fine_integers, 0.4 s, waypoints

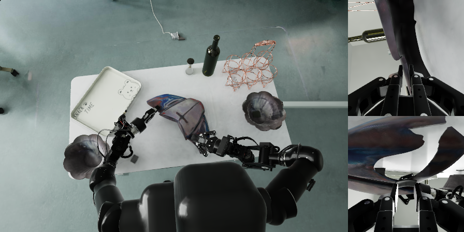R 296 -69 87, 47 76 -44, -86 50 -6, 27. L 477 120 76, 68 -71 -19, -3 23 -97, 14. Camera 74 49 1166, 31 -1 -95, -8 -100 -1
29563,-6907,8651,-10703,17884,5913,2652,47711,11999,7552,-6361,19741,-15404,1440

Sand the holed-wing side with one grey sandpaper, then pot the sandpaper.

31241,-8481,8410,-9276,18541,6165,0,47209,11968,6601,-6276,20103,-15200,0
